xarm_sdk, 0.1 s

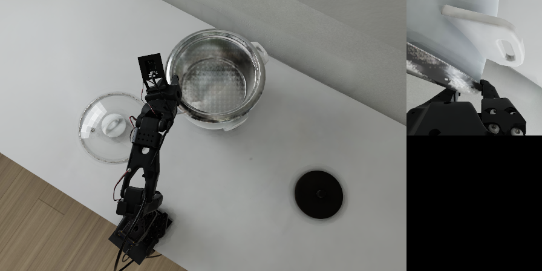R 263 138 170, 76 37 -54, -60 72 -35, 19. Camera 65 -112 891, 19 15 -97, 61 -79 0
arm.set_servo_cartesian([262.6, 138.1, 170.2, -146.7, 50.0, -113.7])
arm.set_gripper_position(140)

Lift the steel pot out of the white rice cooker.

arm.set_servo_cartesian([261.1, 140.1, 175.8, -146.8, 49.8, -113.9])
arm.set_gripper_position(220)
